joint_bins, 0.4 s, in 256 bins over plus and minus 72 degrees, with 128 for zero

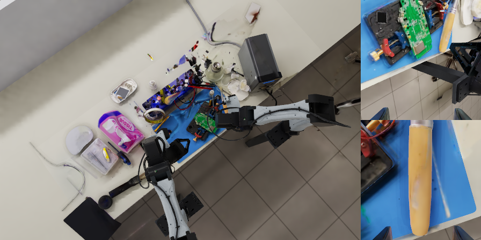R joints 53 88 55 -53 14 72, 189 -122 60, 23 -9 -97, -33 -95 1, 42. L joints -18 72 55 -50 42 -26, 219 120 171, 7 -73 -68, -4 -69 73, 43. Camera 141 195 1373, 13 -10 -99, -61 -79 0

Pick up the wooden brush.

128 128 128 128 128 128 108 128 128 128 128 128 128 113
